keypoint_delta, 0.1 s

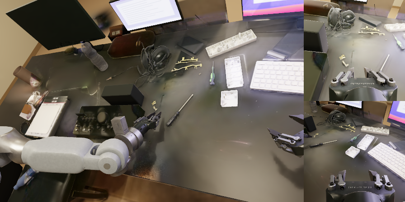R 112 552 230, -31 64 71, 92 0 40, 61. L -276 656 406, 22 62 76, 97 -12 -19, 28. Camera 710, -35 76 55, 91 41 0

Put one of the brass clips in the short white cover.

R500500500496500498504500502 L512488513475514498483515485
